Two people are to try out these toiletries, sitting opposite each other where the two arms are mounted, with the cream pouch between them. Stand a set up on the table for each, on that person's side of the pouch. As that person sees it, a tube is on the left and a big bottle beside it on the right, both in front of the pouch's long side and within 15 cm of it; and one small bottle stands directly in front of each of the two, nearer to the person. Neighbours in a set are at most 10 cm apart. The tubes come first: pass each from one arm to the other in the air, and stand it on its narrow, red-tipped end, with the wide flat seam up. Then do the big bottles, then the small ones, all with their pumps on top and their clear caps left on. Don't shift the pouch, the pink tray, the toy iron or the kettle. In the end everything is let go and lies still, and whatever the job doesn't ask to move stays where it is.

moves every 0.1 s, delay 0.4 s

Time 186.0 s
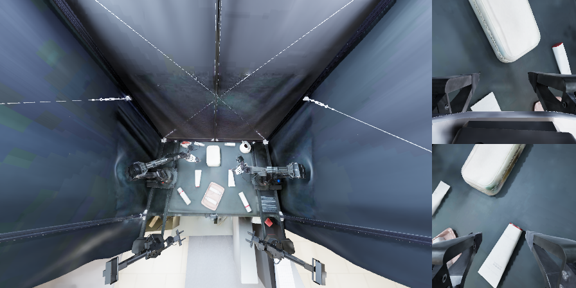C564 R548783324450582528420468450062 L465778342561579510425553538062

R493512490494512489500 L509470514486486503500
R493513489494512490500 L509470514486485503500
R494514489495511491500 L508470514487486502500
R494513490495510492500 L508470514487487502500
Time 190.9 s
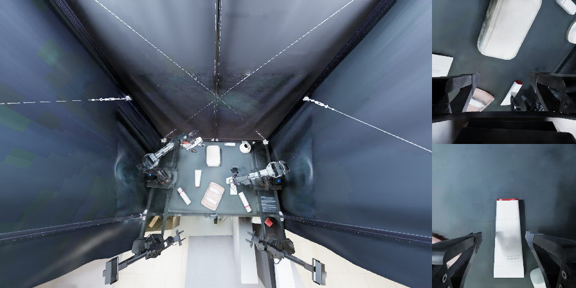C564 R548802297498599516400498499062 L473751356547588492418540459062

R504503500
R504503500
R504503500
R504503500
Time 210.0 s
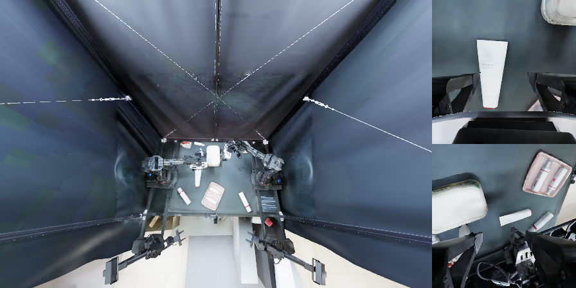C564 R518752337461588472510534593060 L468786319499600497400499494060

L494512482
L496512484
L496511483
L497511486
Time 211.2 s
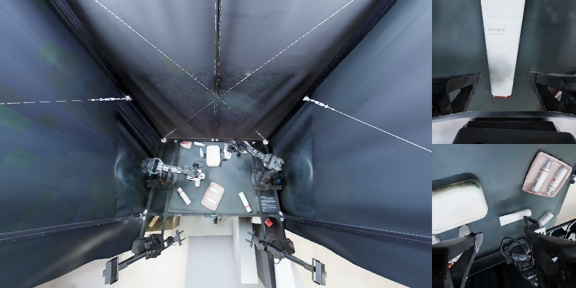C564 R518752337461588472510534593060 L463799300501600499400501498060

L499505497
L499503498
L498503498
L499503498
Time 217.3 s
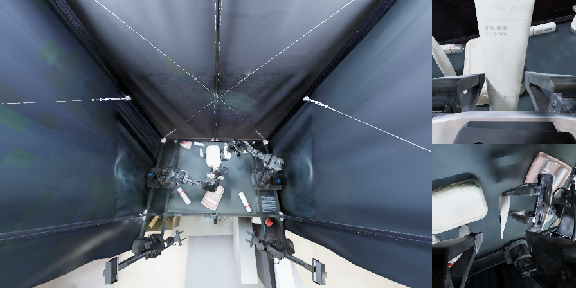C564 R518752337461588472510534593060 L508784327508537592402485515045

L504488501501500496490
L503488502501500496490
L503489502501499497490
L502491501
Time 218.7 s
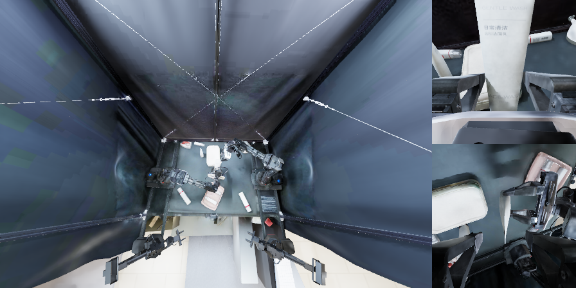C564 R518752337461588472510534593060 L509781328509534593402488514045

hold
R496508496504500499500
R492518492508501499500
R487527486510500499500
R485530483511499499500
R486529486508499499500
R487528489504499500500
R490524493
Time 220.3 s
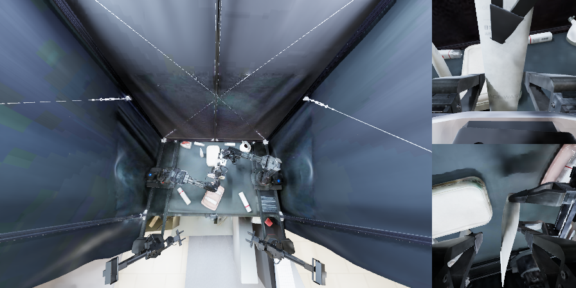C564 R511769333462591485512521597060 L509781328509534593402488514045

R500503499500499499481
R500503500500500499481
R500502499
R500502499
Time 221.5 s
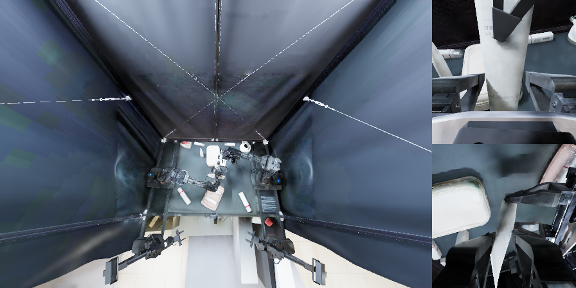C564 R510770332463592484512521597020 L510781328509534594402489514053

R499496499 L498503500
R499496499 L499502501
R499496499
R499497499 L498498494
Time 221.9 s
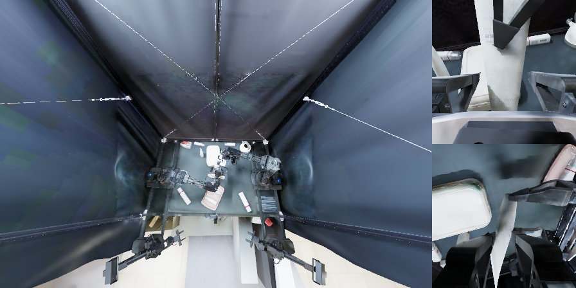C564 R510771332464592484512521597020 L510780328510534594402489515060

R500498500 L497496487
R500498500 L492497477496498499500
R499498500 L487498471492497497500
R502500502501499500490 L481500469487495494500
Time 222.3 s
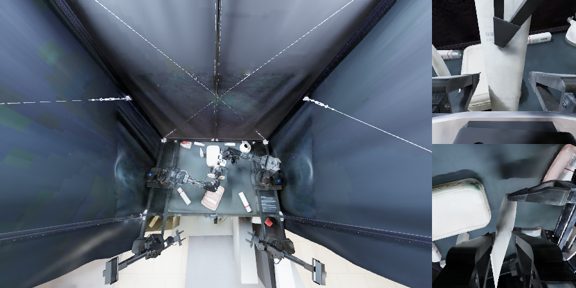C564 R510771332464592484512521597020 L510781328510534593402489515060

R505500504 L475504470483493494500
R508502507502499499490 L470508472482492494500
R512505509502499498490 L469509472481492495500
R515506512503499497490 L468509472481492495500
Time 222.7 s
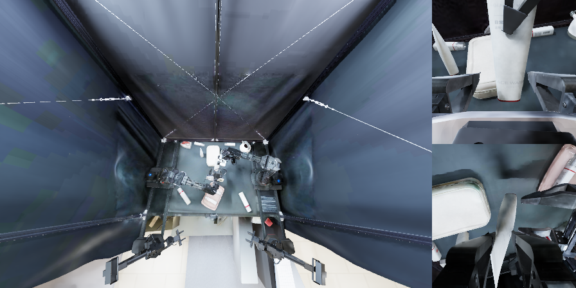C564 R510771332463592484512521597020 L506781320508540591401491513060

R517506514503499497490 L468510472480492495500
R519507516503499497490 L468511473480492495500
R521508516503499496490 L468511474480492494500
R521508516504499496490 L467512474480492494500
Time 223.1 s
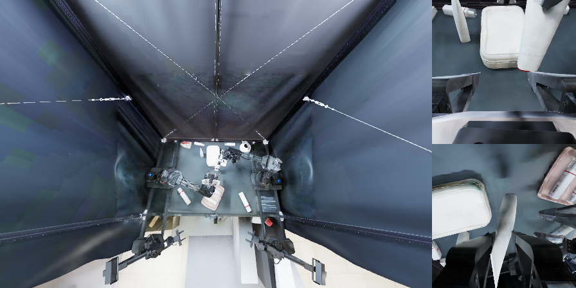C564 R511770332463592485510520597020 L497782312504556583400500505060

R522509516505498496490 L467512473480492494500
R522509516505498496490 L467513473480492494500
R521510517505498496490 L467514473480491494500
R521510517506499496490 L468514473481491495500
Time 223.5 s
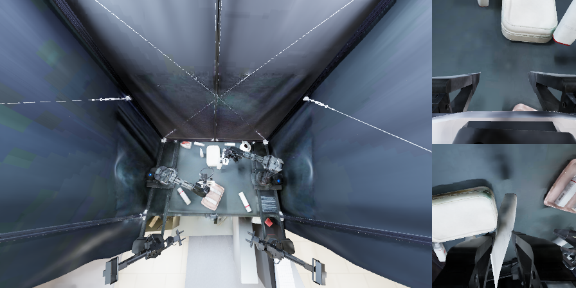C564 R517771336466593488509516598020 L484785302502576564401509492060

R521511517506498496490 L468514473481491495500
R520512516506498496490 L468515473482491495500
R520514517506498495490 L468515473482491495500
R518514516506498495490 L468516472482491495500
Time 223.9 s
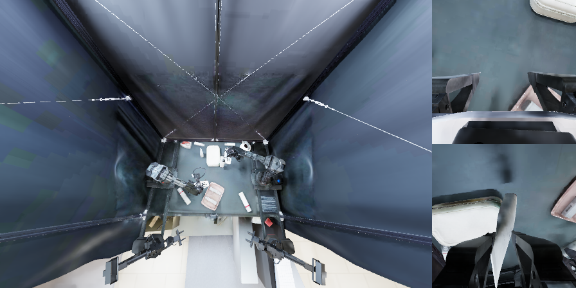C564 R523773340470595493507510599020 L473787293504590544404516478060

R518515515506498496490 L468516472482491496500
R516515513505498496490 L467516473483491497500
R515516513504498496490 L466516473483491498500
R513516512503499496490 L466516474483491498500
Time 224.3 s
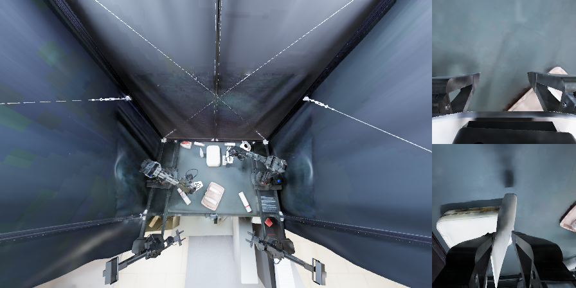C564 R529776345473596499505503600020 L462790283509597523409518463060

R512515510503499497490 L468516476485491499500
R510512508502499497490 L478514484490494501500
R509512507 L480513486492496502500
R508511506 L481512488493495503500
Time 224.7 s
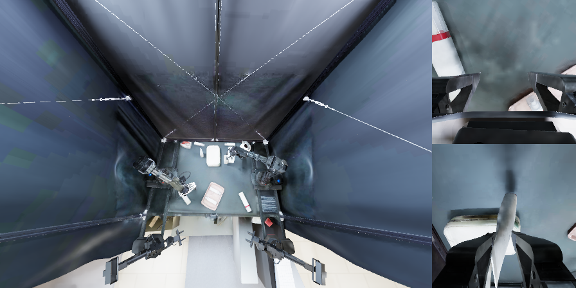C564 R533780348476597504503497600020 L451793274515599503415515449060

R508511506 L481512487493495503500
R508511506 L484511489494496503500
R508511505 L486511492496497503500
R507510505501499497490 L489510494497497503500
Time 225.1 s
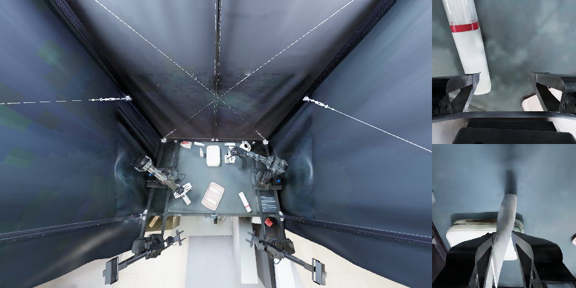C564 R534782350477597505502495600020 L443795269519598490420509441060

R507510504501499497490 L489510494498497503500
R506509504 L492509496499498503500
R505510504 L492510496499498503500
R505510504 L492510496499498503500
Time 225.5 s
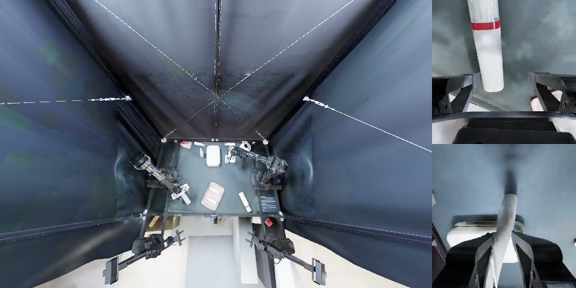C564 R535783350477597506502494600020 L439797265519597483422505438060

R506511504 L491510495498498504500
R506511503 L493509497499499504500
R506510503 L496509499501499503500
R506509503 L497508499501499503500
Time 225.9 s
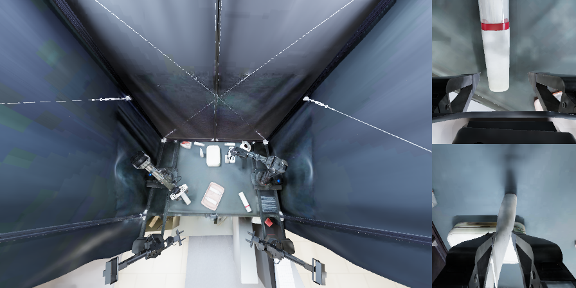C564 R536784351477597507502494600020 L437797264520596481423503436060

R505509504 L498508499501500503500
R505509504 L497508500502500503500
R504506503 L498508500502500503500
R503504502 L498507500502500503500
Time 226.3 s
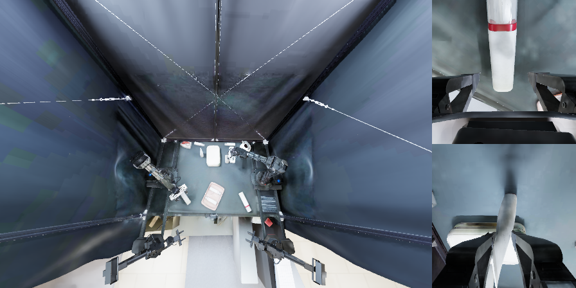C564 R536784351477597507502494600020 L435798263520596479424501435060

R501502501 L499505500
hold
hold
hold
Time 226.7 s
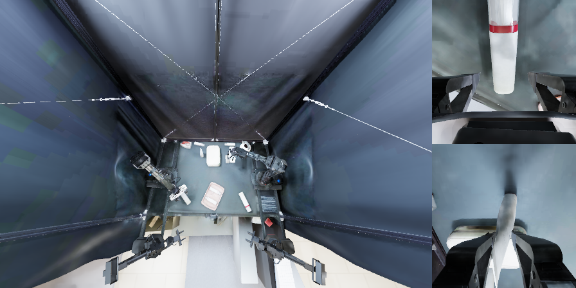C564 R537786351479598506501494600020 L435799263518596479424500435060

hold
hold
R499504500507499500490
R499508500514498500490
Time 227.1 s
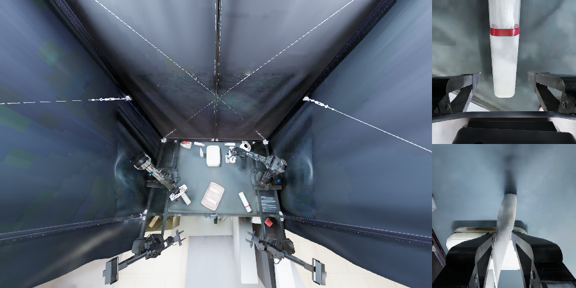C564 R537787351479598506501494600020 L434800263517597480424500435060

R497508498511498501490
R496505496506497501490
R498503497
R500502497
R500502497 L500509500
R500502497 L500518501
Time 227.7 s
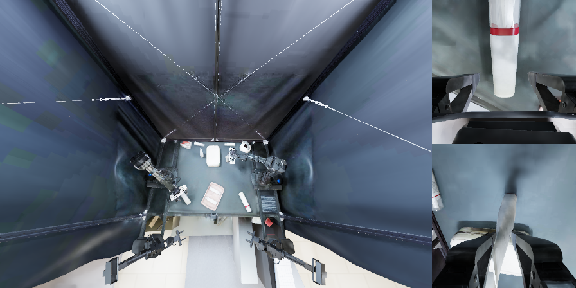C564 R537790352479596517500483599020 L434800263517597480424500435060

R500502497500500500540 L499526501
R500502497500500500540 L497530503
R500501498500500500534 L496526503
R499500498500500500514 L496521503
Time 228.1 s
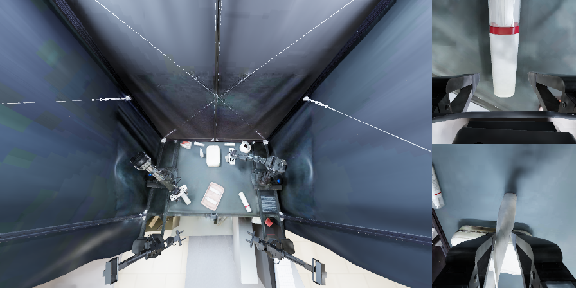C564 R537790353479596518500482598020 L435801262517596480424500435060

R501493497 L496513504
R503486497 L496507504
R504475495 L495504504500500500488
R504468495 L495504504501500501488
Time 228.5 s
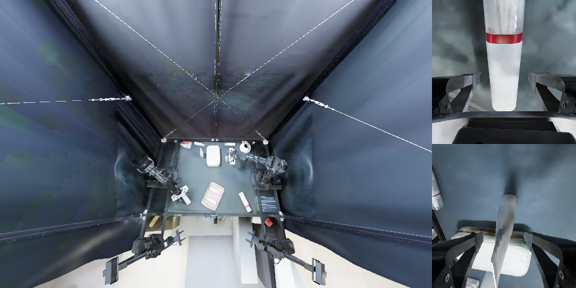C564 R537790352479596518500481598059 L435809262517596479424500435060

R504461494 L495503504501500501460
R505459492501498501500 L496503504501500501460
R506461486502495499500 L496503504501500501462
R508464481504491497500 L497502503500500500462
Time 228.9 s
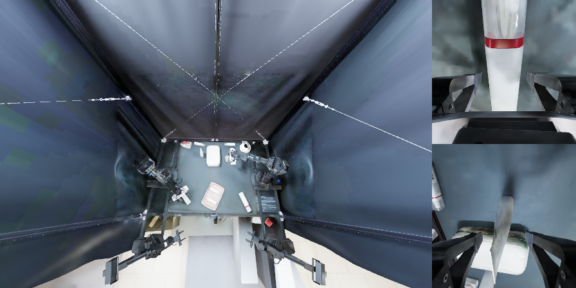C564 R539786351480596518500482598060 L435811262518596479424500435053

R508472474506487494500 L497495503501500500463
R510478471507484492500 L499489503
R509486469508482491500 L505485513506503501490
R510491469508482490500 L513482519509506500490
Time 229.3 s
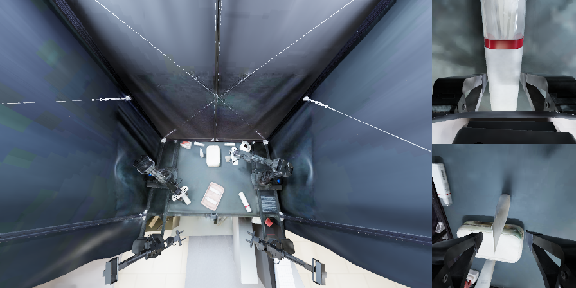C564 R542775346481597518497481598060 L435811262518596479424500435038

R511498469508482490500 L521480526513507499490
R511503469508481490500 L523479529515508499490
R512506469509481490500 L523478530517509500490
R511507469509481490500 L522479532518509501490
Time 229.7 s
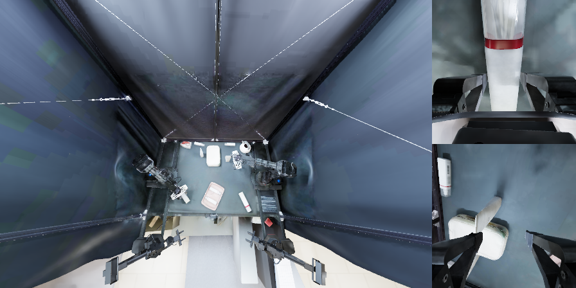C564 R545769337486597522479476595060 L433810265514598483423500436038

R512509468508481490500 L522480533518508502490
R512511468508482490500 L522482534519508503490
R511511469508482491500 L523483534519507504490
R511513469508482491500 L522483534519507505490
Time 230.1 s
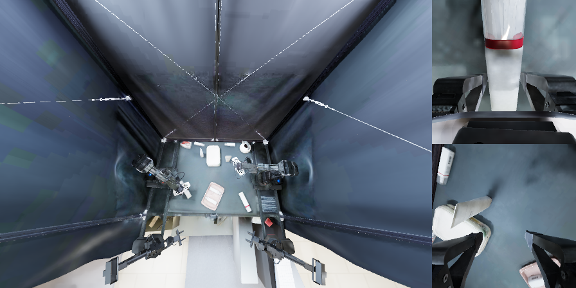C564 R549769324492595530453470583060 L438804277510599503416510447038

R511514469508481491500 L522483535519506505490
R511515468508481491500 L523483536520505505490
R512515468509481492500 L523484536520505505490
R512515469509481492500 L524485536520504506490
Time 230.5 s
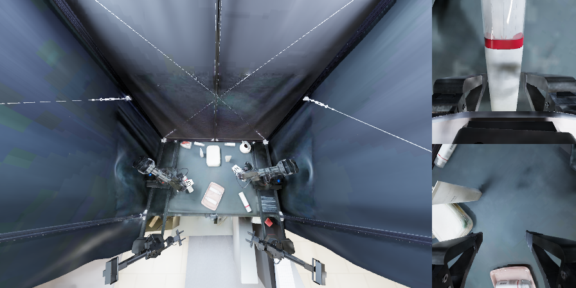C564 R552772313494593536434469569060 L442800288505597523411515457038

R511515469509481492500 L524485537520504506490
R511515470509482492500 L524486538520503506490
R511515470509482492500 L524486538520503506490
R512516470509481492500 L524486538520503505490
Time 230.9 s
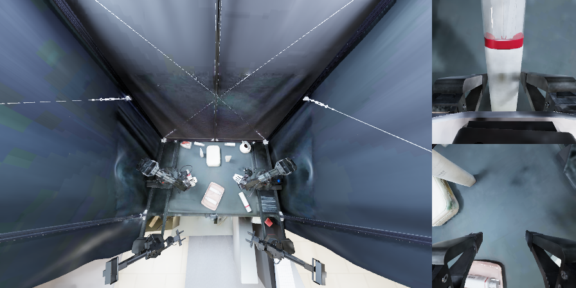C564 R557778300493590544416471545060 L448796302498588547407515468038

R512516470510481492500 L524488538520503506490
R512516471510481492500 L525488538520503506490
R512516471510481492500 L524490538519502506490
R511515470510481493500 L523491539519502505490
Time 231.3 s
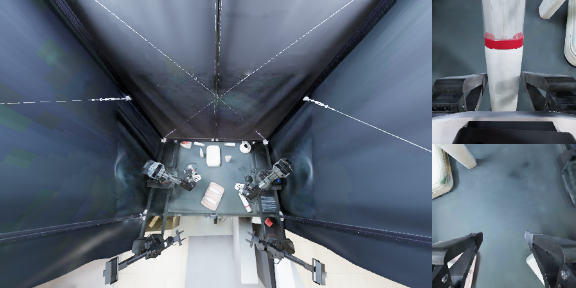C564 R560783288490586550406476522060 L454793315492574567404512475038

R510514469510481494500 L522493539518503505490
R509514470509482494500 L521493537517503505490
R505509480506488496500 L517493525512502503490
R503507483505490497500 L515494521510502502490
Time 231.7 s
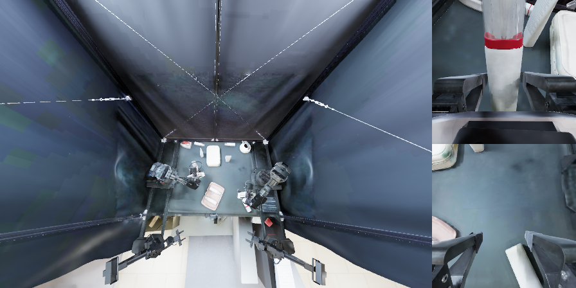C564 R565789277485581557401484497060 L460792327487556582402508480038

R503507485505491497500 L514494519509502502490
R504507484505491497500 L513495520508502501490
R503506486504492498500 L511494518507502501490
R502505489503494498500 L510494515506502500490
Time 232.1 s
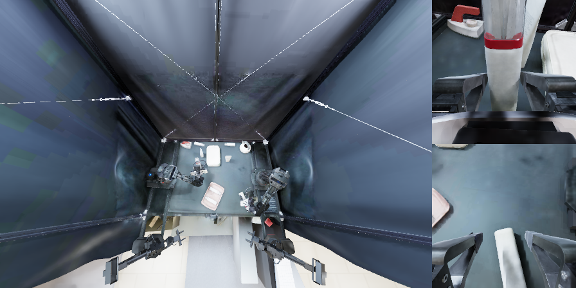C564 R569794268479576561403491477060 L464793338486541590401503483038

R501504491503495498500 L510493512505501499490
R501503492503495498500 L509493511505501499490
R500501493502496499500 L508493508504501499490
R500501493501497500500 L508493508504501499490
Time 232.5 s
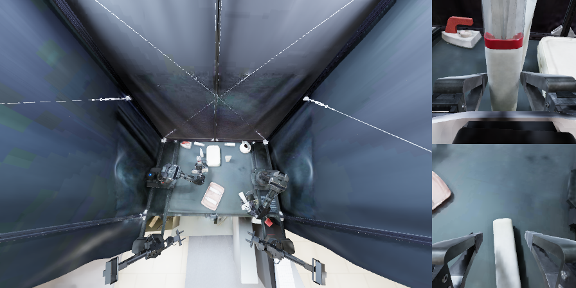C564 R570797264475574563405496468060 L467794343486533593401500486038

R500502493502497499500 L508493509504501498490
R501502493502496499500 L508494509504500498490
R500500495501497500500 L507493507503500498490
R499499497 L506492504502500497490
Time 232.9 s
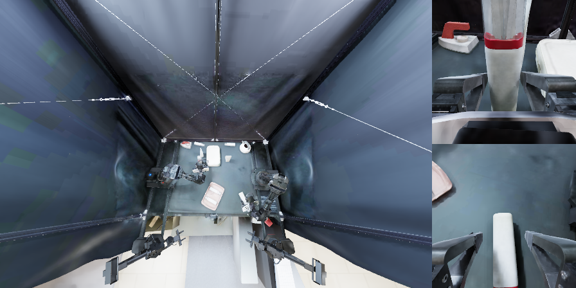C564 R571799262474573563407498463060 L467795346487530595401498487038

R499499498 L506491503502500497490
R499498498 L506491502502500497490
R499498498 L506491502502500497490
R499498498 L507491502501500497490
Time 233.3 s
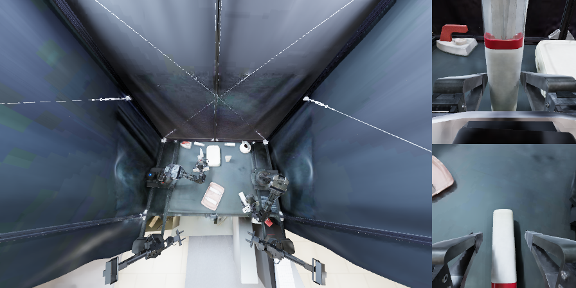C564 R572800260472572564408500460060 L468796348487528595401497487038

L505493502
L503495501
L501495501
L501496501
L501496500
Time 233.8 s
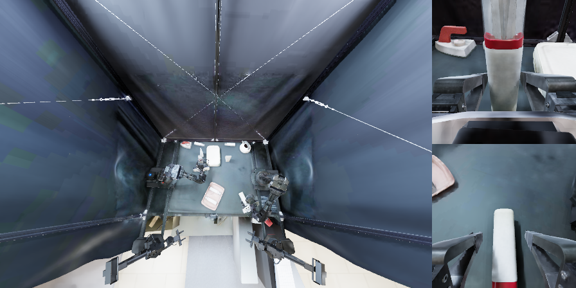C564 R571800260472572564408499460060 L469795348487527595401498487038

L501497500
hold
hold
hold
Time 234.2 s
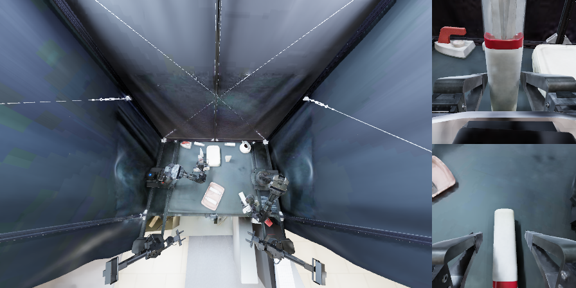C564 R571799260472572564408499460060 L469794348487527596401499487038

hold
R500510501 L500504500
R501519501 L500508500
R501526502 L500510500
R502529503 L500512500
R502524504 L500511500
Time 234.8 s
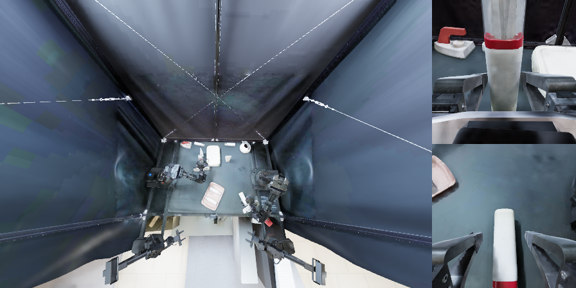C564 R571800260472572564408499460060 L469794348487527596401500487038

R502519505 L500509500
R501511504 L500508499
R502506504 L500507499
R502502504501501500488 L499508500500501501524
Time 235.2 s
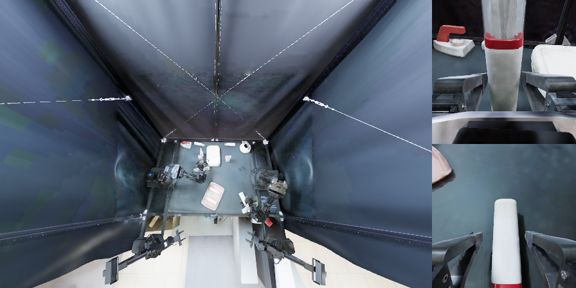C564 R571808259471572563409499459060 L470795348487527595401500487038

R502501504501501500488 L499505500501501501524
R501501504501501500493 L499504500500500501520
R501501504 L498504499
R501501504 L498502499
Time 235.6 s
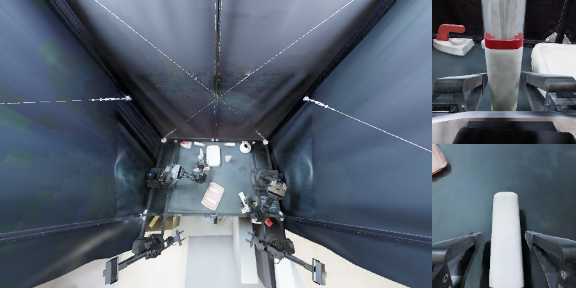C564 R571811259471572563409499459058 L470796348488527596401500487039

R501501503
hold
R500500501500500500460
R500500501500500500460
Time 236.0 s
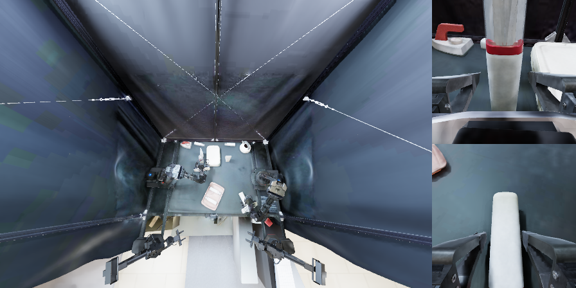C564 R571811259471572563409500459049 L470796349488526596401500487060

R500500501500500500462
R500500500500500500462
R500500500500500500462
L501499493
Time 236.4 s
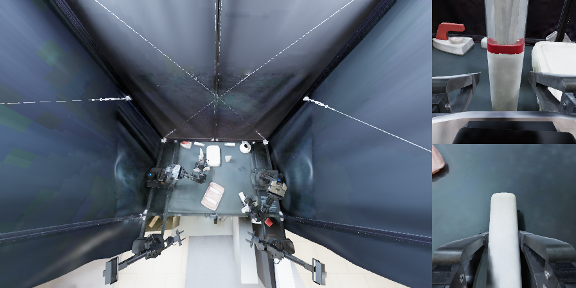C564 R572812260472572564409500460039 L470796348487527596401500487060

L501496485
R499493501 L504492474500499499500
R498486502500501499490 L507490467500498499500
R489483510499503496490 L514489472498492495500
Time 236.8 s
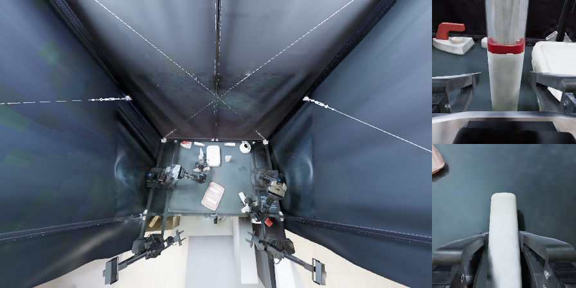C564 R572812260472572564409500460038 L470797348487527595401500487060

R479483516498505494490 L520489480496485493500
R472484522497508494490 L524491493495481492500
R470483523496509494490 L526493502494479492500
R468483521495508494490 L526494513493478492500
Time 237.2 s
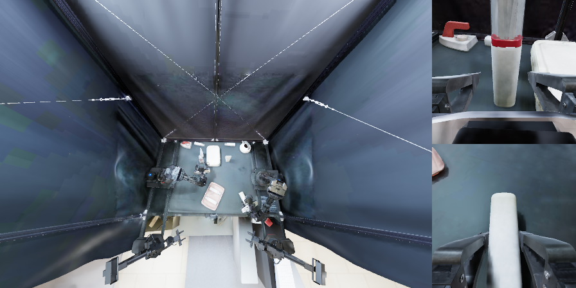C564 R572810261473572564408501460038 L471794340485527595401502484060

R468482521494509495490 L526494518493478493500
R468482522494509495490 L524495525493478493500
R468482523493509496490 L522496530492478493500
R468482523492509497490 L516498536492479493500
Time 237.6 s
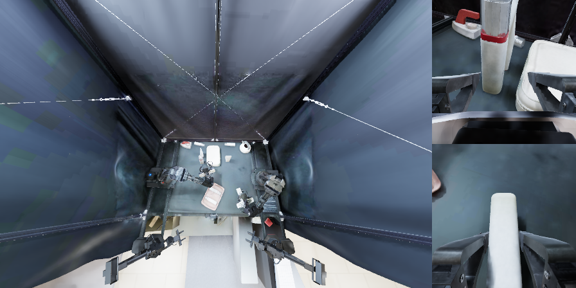C564 R563806269486575565406510468038 L480792337468535588408509463060

R469481523492509498490 L512498539492480493500
R469480524492509499490 L507498541492482493500
R469480525491509499490 L504498542493484494500
R469479526491510500490 L499498542493485494493
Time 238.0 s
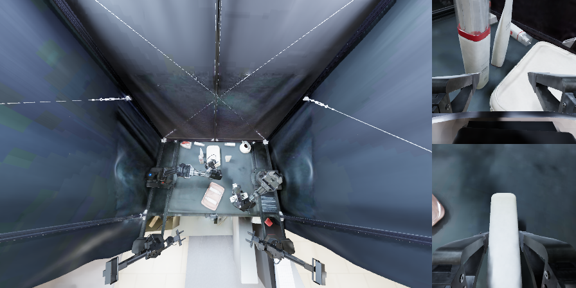C564 R554802279499579562404516477038 L488792345449545573422511439060

R470478527491510501490 L495499541494487494493
R471478528491510502490 L492499541495488494500
R471478528490509502490 L490499540495489495500
R471478529490509503490 L487499540495489495500
